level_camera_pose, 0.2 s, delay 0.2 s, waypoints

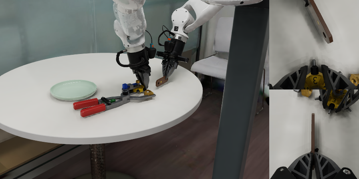R 133 430 1143, -30 87 -40, -81 -1 59, 5. L 38 438 1083, 23 97 12, 47 0 -88, 23. Camera 465, 0 39 92, 100 0 0
R533608536470587460419499559005 L509610521523597512547500412023

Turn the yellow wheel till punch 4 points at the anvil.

R533608536470587460420500559000 L507601520522597512547500412023
